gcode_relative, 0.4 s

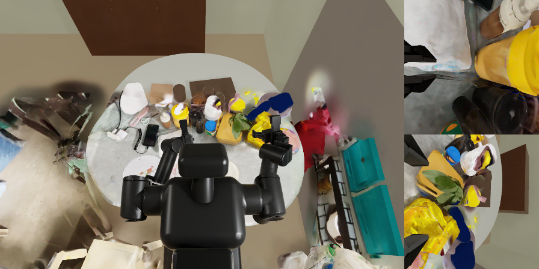R 457 -333 258, 77 22 -59, 25 -97 -4, 107. L 496 96 53, 51 6 -86, 16 -99 2, 22. Camera -171 5 1330, 48 -1 -87, -1 -100 0

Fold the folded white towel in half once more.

T2 G91 G1 X0.7 Y-3.1 Z-6.4 A0.5 B0.9 C0.6 S20.6
